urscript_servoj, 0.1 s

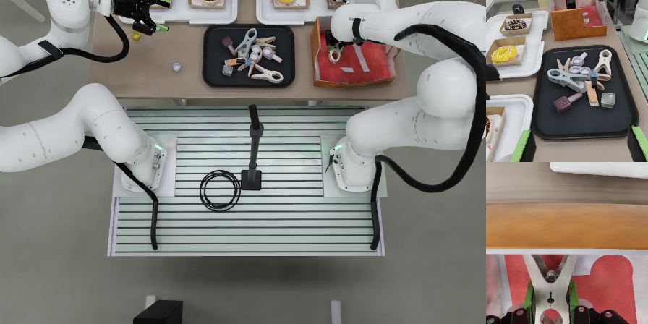R joints 17 -23 -7 -162 7 142 4, 354 -316 43, -1 13 -99, 4 -99 -13, 33. L joints -54 -58 59 -157 -21 127 96, 352 251 216, -2 -90 -44, -100 2 0, 88. Camera -315 8 1108, 22 1 -98, 1 -100 -1
servoj([0.3007, -0.3968, -0.1162, -2.8221, 0.1263, 2.4717, 0.0626]) # right
rq_move(160) # right
servoj([-0.9497, -1.0139, 1.0293, -2.7469, -0.3606, 2.2236, 1.6798]) # left
rq_move(0) # left

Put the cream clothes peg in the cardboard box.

servoj([0.3059, -0.3770, -0.1195, -2.8285, 0.1344, 2.4996, 0.0545]) # right
rq_move(254) # right
